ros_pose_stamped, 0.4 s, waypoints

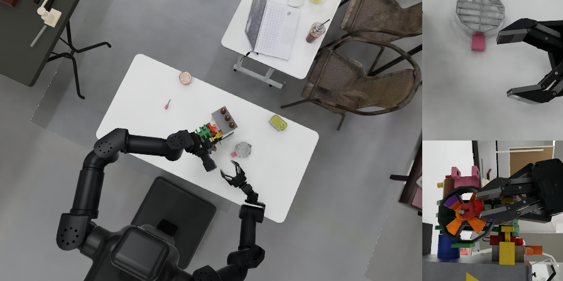R 449 -152 108, 41 91 -2, 91 -41 0, 68. L 485 -45 165, 9 -36 -93, -81 51 -28, 22. Camera 423 -72 1383, 9 4 -100, 45 -89 0
right_pose: {position: {x: 0.4491, y: -0.1521, z: 0.1081}, orientation: {x: -0.599, y: -0.389, z: -0.588, w: 0.380}}
right_gripper: {position: 0.0680}
left_pose: {position: {x: 0.4846, y: -0.0451, z: 0.1645}, orientation: {x: 0.460, y: -0.867, z: 0.186, w: 0.044}}
left_gripper: {position: 0.0218}

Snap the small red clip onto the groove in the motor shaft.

right_pose: {position: {x: 0.4491, y: -0.1521, z: 0.1081}, orientation: {x: -0.598, y: -0.390, z: -0.588, w: 0.381}}
right_gripper: {position: 0.0688}
left_pose: {position: {x: 0.4862, y: -0.0462, z: 0.1577}, orientation: {x: 0.459, y: -0.868, z: 0.185, w: 0.044}}
left_gripper: {position: 0.0113}
